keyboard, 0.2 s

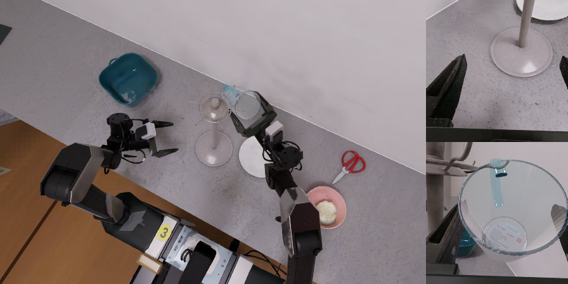R 88 637 312, -58 -41 70, 79 -9 61, 80. L -145 830 281, 91 33 23, 24 1 -97, 88. Camera 990, 0 95 30, 100 0 0

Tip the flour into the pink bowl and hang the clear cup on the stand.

R> x41
